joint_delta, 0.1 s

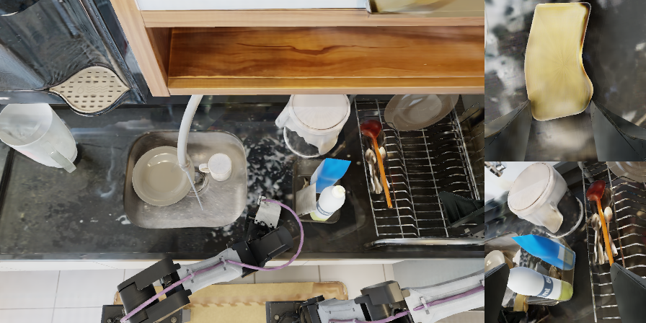R joints -75 105 122 -84 -74 -34, 235 -510 543, 96 14 -25, -1 -85 -53, 87. L joints -64 107 59 -9 -31 -39, 241 -111 205, 67 -20 -71, -28 -96 1, 50. Camera 35 -47 1291, 36 -1 -93, -2 -100 0

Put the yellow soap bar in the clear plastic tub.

R500500500500500500499 L504471518455508493458
